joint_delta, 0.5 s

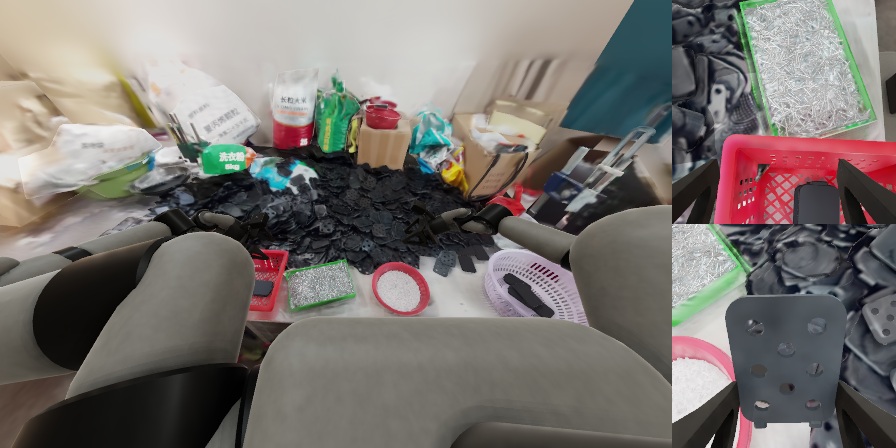R joints -20 63 -30 -104 29 19 -53, 499 -191 167, 16 70 -70, 92 -36 -14, 54. L joints -3 84 -13 -110 25 -9 -68, 426 276 191, -1 -65 -76, -100 1 0, 69. Torso joints 678. Base. Camera 64 58 678, 70 0 -72, 0 -100 0

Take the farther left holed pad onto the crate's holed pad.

R577403543551544285414489 L475265469510555537480502 B500500500
